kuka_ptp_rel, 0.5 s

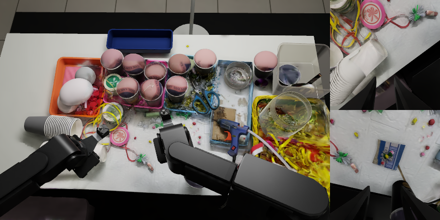R joints -68 10 91 -75 -82 -49 74, 486 -13 101, 0 0 -100, 28 -96 0, 49. L joints 64 -47 -83 93 72 3 -73, 451 230 128, 7 -7 -100, -68 -73 0, 28. Camera 308 -28 932, 35 5 -93, 4 -100 -4

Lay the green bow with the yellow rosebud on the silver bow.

END
